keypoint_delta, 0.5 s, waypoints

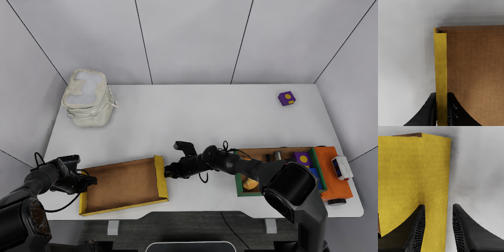R -64 814 254, -66 75 1, 74 65 17, 26. L -378 826 202, 0 100 4, 98 0 17, 9. Camera 856, 0 87 49, 100 0 0

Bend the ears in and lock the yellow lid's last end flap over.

R441483483566560509592532511 L501507496494500494511500497
